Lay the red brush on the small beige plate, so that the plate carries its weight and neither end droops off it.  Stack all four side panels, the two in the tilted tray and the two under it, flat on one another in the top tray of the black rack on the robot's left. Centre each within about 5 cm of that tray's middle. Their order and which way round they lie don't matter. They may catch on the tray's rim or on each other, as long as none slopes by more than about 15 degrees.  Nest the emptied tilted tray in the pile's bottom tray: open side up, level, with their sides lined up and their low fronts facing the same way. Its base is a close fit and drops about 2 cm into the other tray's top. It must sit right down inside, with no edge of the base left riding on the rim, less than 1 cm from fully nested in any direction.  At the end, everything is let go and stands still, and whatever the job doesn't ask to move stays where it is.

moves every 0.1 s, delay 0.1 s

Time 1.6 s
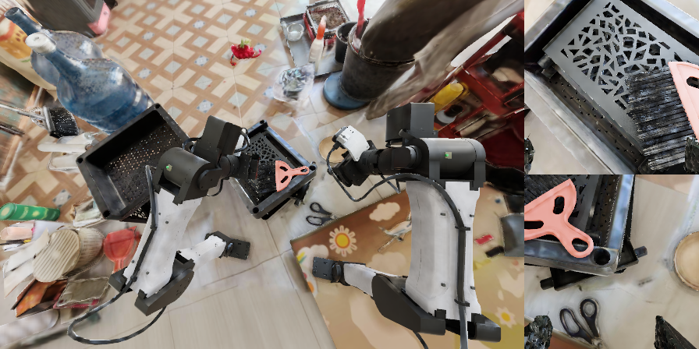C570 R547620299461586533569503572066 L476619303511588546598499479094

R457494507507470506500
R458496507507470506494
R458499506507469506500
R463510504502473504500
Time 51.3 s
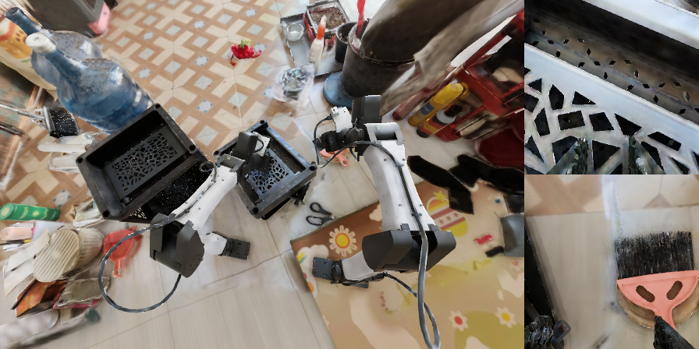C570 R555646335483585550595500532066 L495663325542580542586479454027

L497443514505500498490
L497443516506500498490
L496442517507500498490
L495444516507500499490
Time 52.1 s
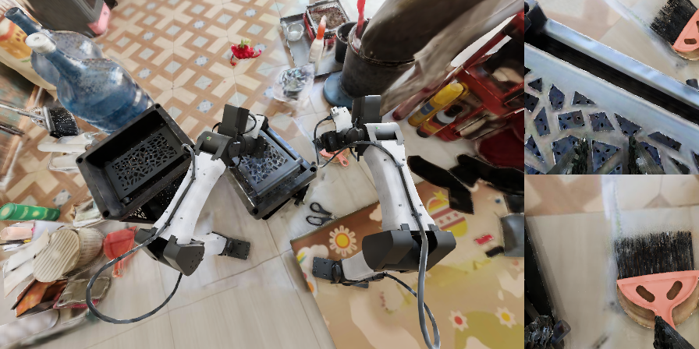C570 R555646335483585550595500532066 L493633327542580542587478456027

L498464513504501501490
L498464512505501501490
L498463511504501501490
L499453513505501500490
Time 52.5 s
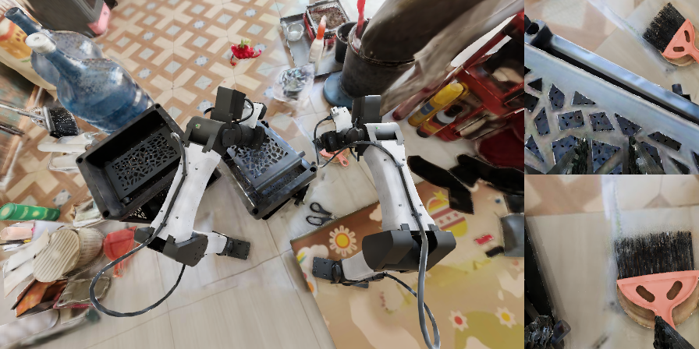C570 R555646335483585550595500532066 L492623327542581542587478456027

L499460513506501500490
L493462511506499500490
L488464510506497500490
L485457514507495499490
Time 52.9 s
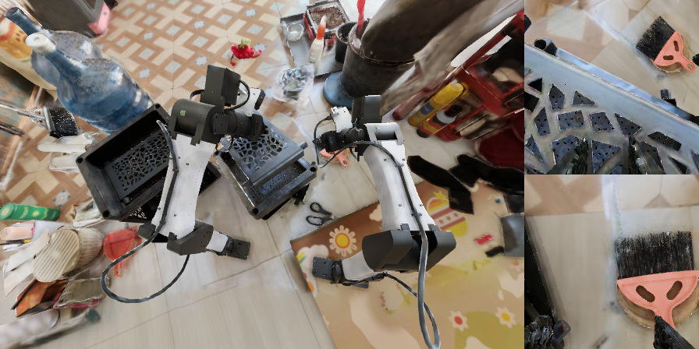C570 R555646335483585550595500532066 L491609327542580544587478457027

L488466513507496499490
L479473514508492499490
L470480513507488500490
L464476517510485499490
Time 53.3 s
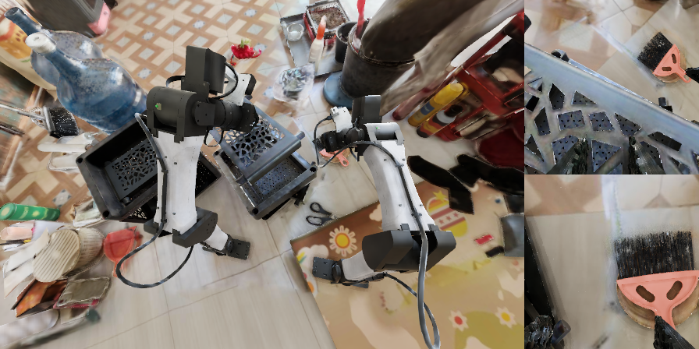C570 R555646335483585550595500532066 L487601328541578548589478460027

L458473519512481499490
L454475519511479500490
L454474516512480501490
L452474514512479501490
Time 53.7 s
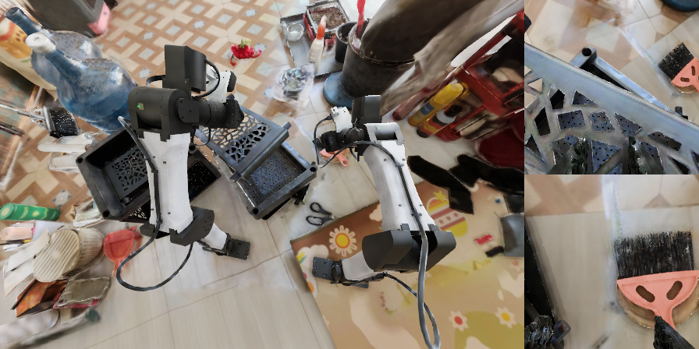C570 R555646335483585550595500532066 L476600330532579553594478475027

L450473513512478502490
L452475512512479502490
L451477512511478503490
L449477512512478503490
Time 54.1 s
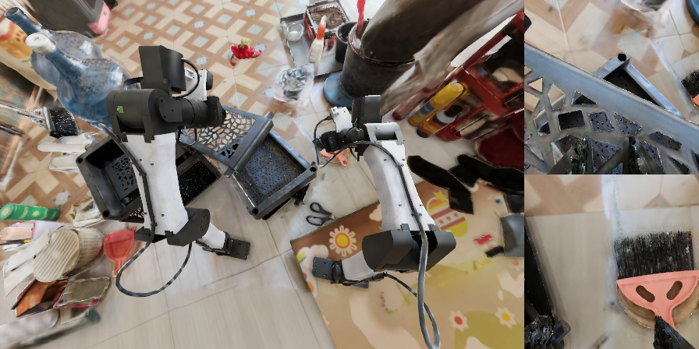C570 R555646335483585550595500532066 L463599332522579558597479493027

L451478512511479503490
L449478511511478504490
L448478511511478504490
L451478510511479504490
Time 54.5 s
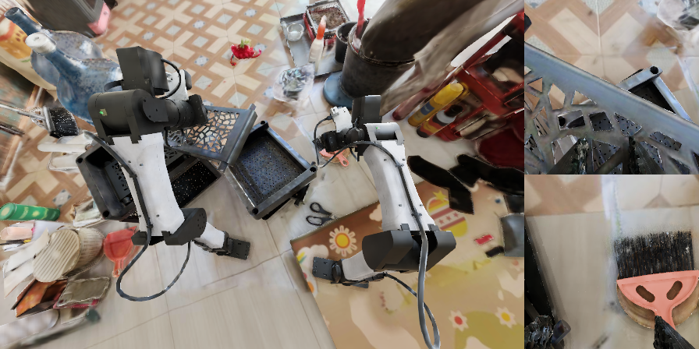C570 R555646335483585550595500532066 L448599332508579561597480514027

L448477509511478505490
L447478508511477505490
L449479508511478506490
L447482507510478506490
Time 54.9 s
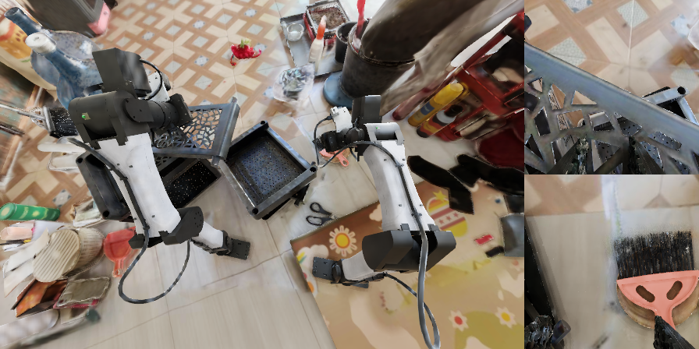C570 R555646335483585550595500532066 L435598331495579562593481533027

L445482507510477506490
L447482507510478506490
R485498503500497501500 L447482506510479507490
R470496505500494501500 L448482507510479507490
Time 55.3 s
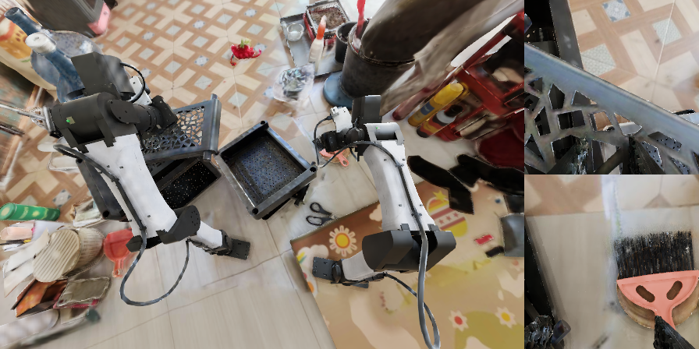C570 R555646335483585550595499532066 L424598329484579560586482548027

R458494507500491501500 L446483506510479507490
R466495507500493501500 L456483509510483507490
R469501508498494500500 L455484509510483508490
R468508508496494500500 L453484510510482508490
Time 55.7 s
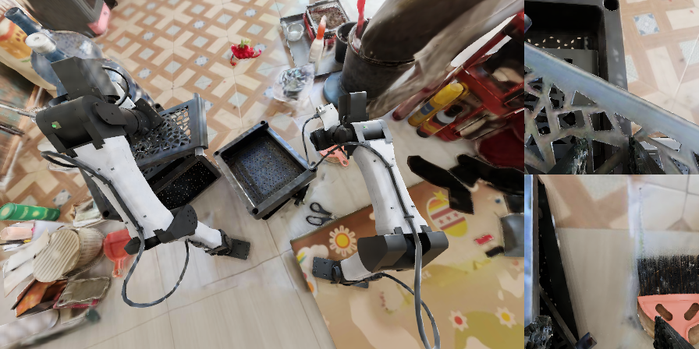C570 R544641336478583552591498541066 L414598326474578556578482561027

R460508509495493500500 L445485509510480508490
R467509506495494500500 L452485511510483508490
R468508506496494500500 L451483512511483509490
R468508506495494500500 L450479511512482511490
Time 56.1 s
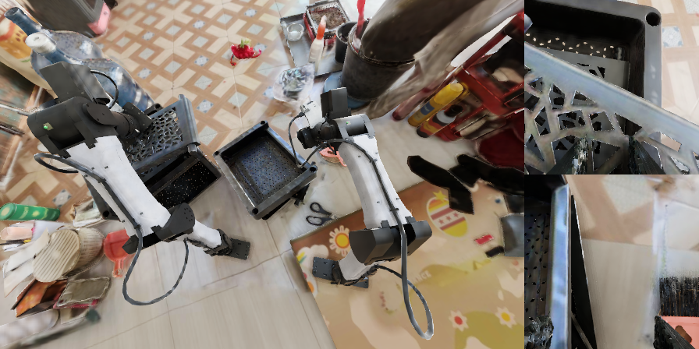C570 R532640338474583549587498549066 L404599323466579551568483571027

R461507508496493500500 L443478509513479511490
R468510506496495500500 L450478511512483511490
R474521502495496499500 L447479510513482512490
R481529502495497499500 L447479509513482513490
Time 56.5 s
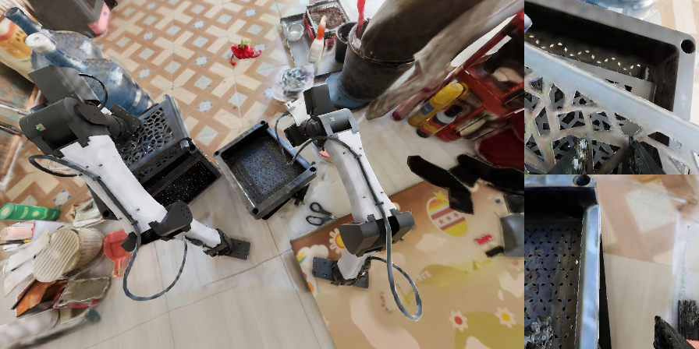C570 R521639339470583548583498556066 L395600321458578546558484580027

R482532504495497499500 L445479507513481513490
R483532505496497500500 L451480508512483512490
R489535506496498500500 L458485510509486510490
R495537506496500500500 L463491512507489509490
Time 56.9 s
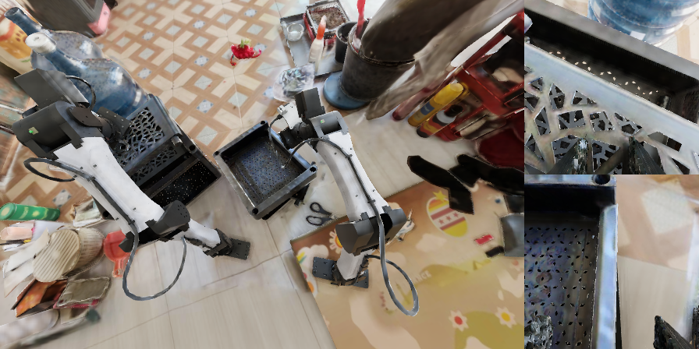C570 R516642339469583545581498559066 L386599319450575542547483587027

R498535506497500500500 L466493511506491508490
R499532506 L469491508506492508490
R498526506 L470491508506493508490
R498522506 L471493510505493508490
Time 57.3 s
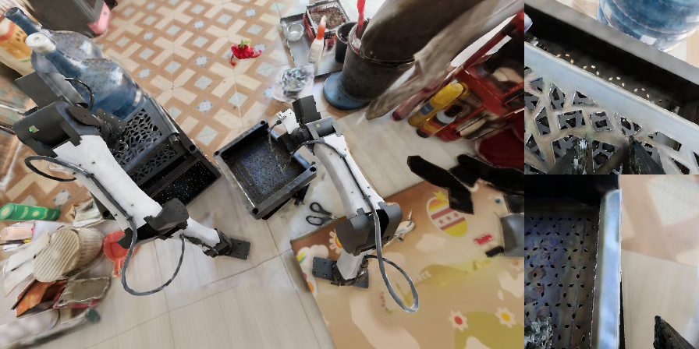C570 R515649338469585543581499559066 L383601318449576539543483589027

R498519506 L471495511504494507490
R499519505 L471495511504494507490
R499516504 L472494510504494507490
R499512504 L476489508505494508490
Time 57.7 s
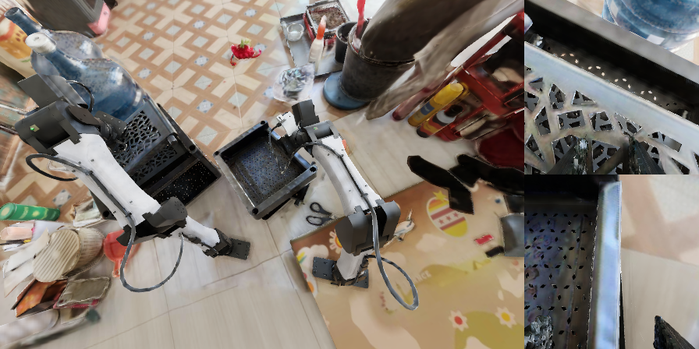C570 R515653338469585543581499559066 L380604318449578536541485590027

R499508504 L479485508506495509490
R498506504 L480483507506495509490
R499506504 L480484507506495509490
R499507503 L480484507506495509490
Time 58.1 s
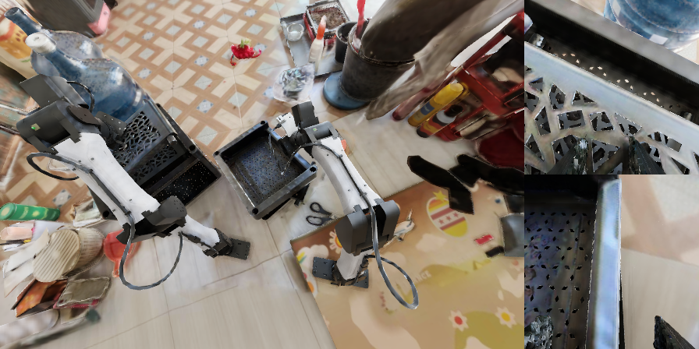C570 R515654339469585543581499559066 L380604319449578536540485590027

R499507503 L480486507506495509490
R499507503 L480486507505495509490
R499507502 L480486507505496509490
R499507502 L480485507506496509490
R499507502 L480485507506496509490
R499507502 L480485507506496509490
R499507502 L480485507506496509490
R499507502 L480485507506496509490
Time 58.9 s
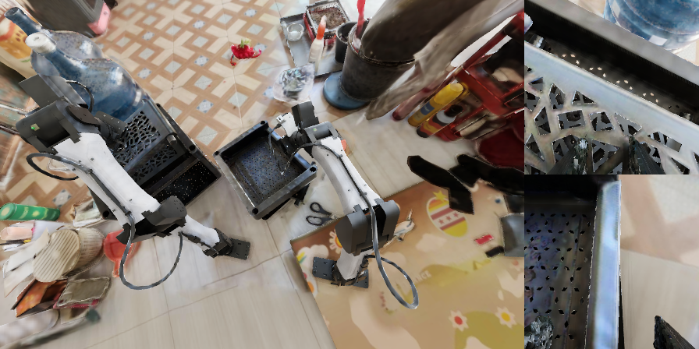C570 R515654339469585543581499559066 L379604319449578536540485590027

R499506502 L481486508506496509490
R499506501 L484487509505497508490
R499506501 L489489509505498506490
R500506501 L491491509504499505490
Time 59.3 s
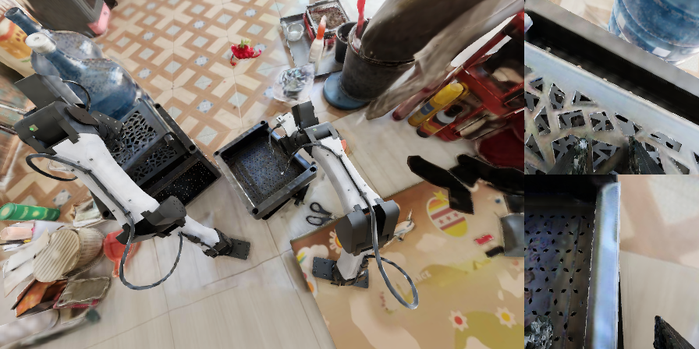C570 R515654339469584544581499559066 L377603318445576535538485591027

R500506500 L492491509505499504490
R500506500 L492491510505500504490
R500506500 L492491510505500504490
R500506500 L492491510505500504490
R499506501 L492491510505500504490
R499506501 L492491510505500504490
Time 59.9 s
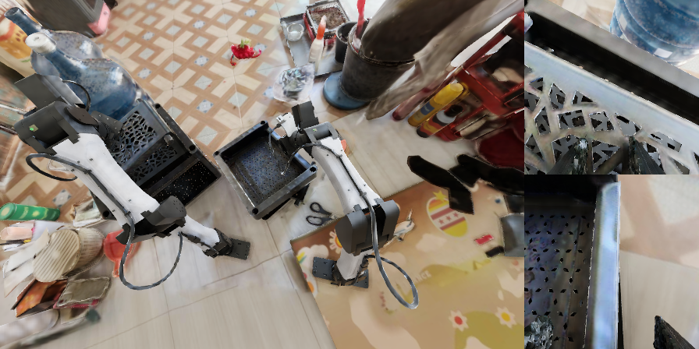C570 R515654339469584544581499559066 L376603318445576535538486591027

R499505501 L493492509504500504490
R500505501 L495494507503500503490
R499505501 L497495504
R499505501 L498496502
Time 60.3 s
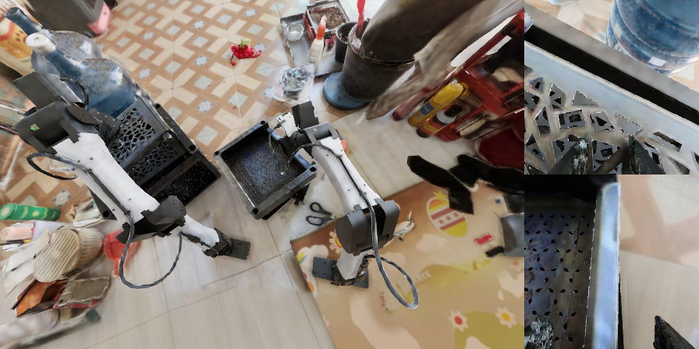C570 R515654339469584544581499559066 L375601320443573537538484591027

R499505500 L499496502
R500505501 L499497501
R500505501 L499497501
R499505501 L499498501
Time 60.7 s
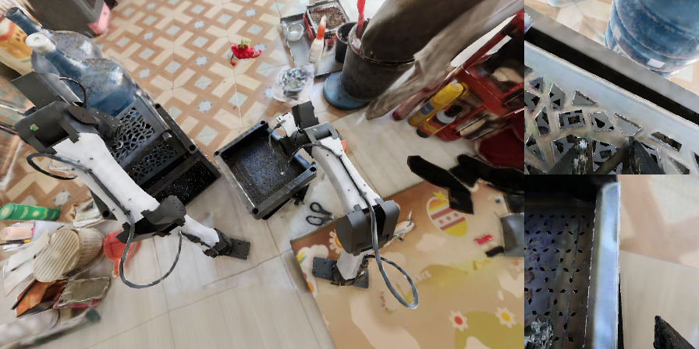C570 R515655339469584544581499559066 L375601320442573537538483591027

R499505500 L499498501
R499505500 L499498501
R499505501 L499498501
R499505501 L499498501
R499505501 L499498501
R499505501 L499498501
R500505501
R499505501
R499505500
R499503500
R499503500
R499503500
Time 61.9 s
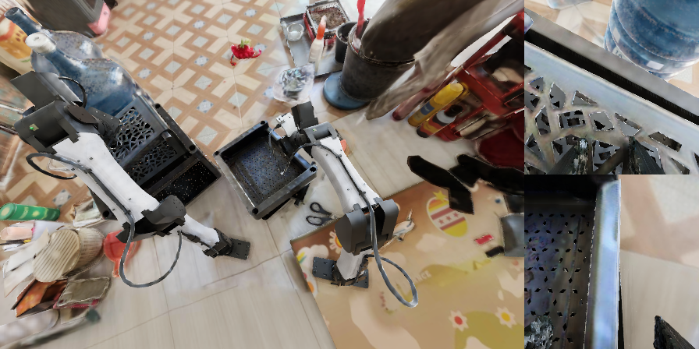C570 R515655339469585543581499559066 L374601320442572538538483591027

R499503500
R499503500
R499503500 L498512500497500498490
R499503500 L495523500493500497490
R500502500 L493535500490500496490
L492542499488500495490
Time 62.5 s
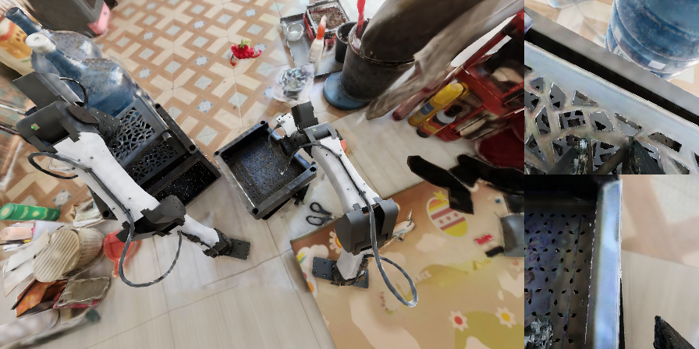C570 R515655339469585543581500559066 L374603321443574536537485591027

L490538497490500496490
L490529494494500497490
L491525493496501499490
L495521493
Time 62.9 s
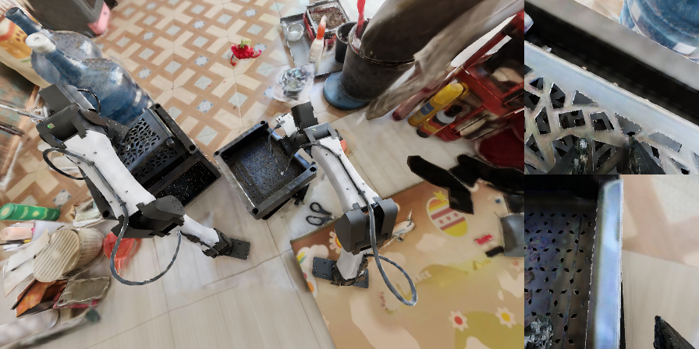C570 R515656339468585543580500559066 L370615320446580527536492593027

L501513494500502503490
L505502496502502506490
L507496496502502506490
L506499496500501505490
